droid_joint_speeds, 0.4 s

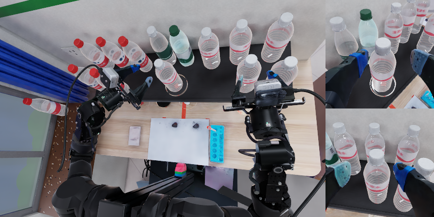R joints -1 43 32 123 56 3 -56, 343 -272 414, 96 11 -24, 11 -99 0, 55. L joints -39 -39 26 116 -59 1 50, 369 33 414, 70 -67 -25, -69 -72 0, 55. Camera 151 -212 897, 20 34 -92, 8 -94 -33

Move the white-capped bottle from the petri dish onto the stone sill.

[0.00, 0.00, 0.00, 0.00, 0.00, 0.00, 0.00, 0.40, -0.04, 0.22, 0.19, -0.33, 0.23, -0.12, -0.18, 0.40]
